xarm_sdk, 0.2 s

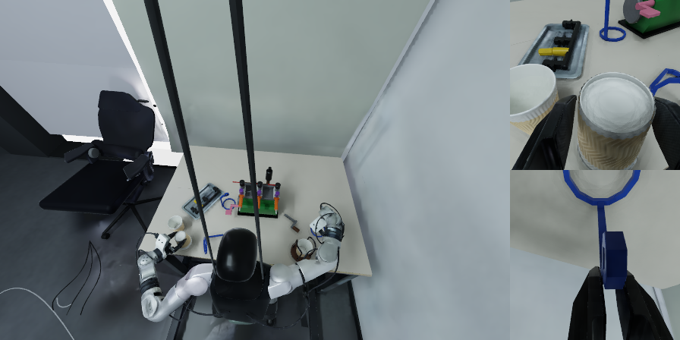R 324 -391 144, 31 -35 -88, 79 61 4, 8. L 178 318 107, 82 -47 -34, -50 -87 1, 55. Camera -124 -46 1026, 63 4 -77, 9 -100 2
right.set_servo_cartesian([324.3, -391.1, 143.8, 177.3, 27.9, 126.2])
right.set_gripper_position(83)
left.set_servo_cartesian([178.1, 318.0, 107.2, 179.0, -70.1, -28.7])
left.set_gripper_position(569)

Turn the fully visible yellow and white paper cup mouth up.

right.set_servo_cartesian([296.5, -408.8, 147.7, 175.0, 26.5, 107.1])
right.set_gripper_position(49)
left.set_servo_cartesian([177.9, 318.1, 107.2, 178.9, -70.1, -28.6])
left.set_gripper_position(550)
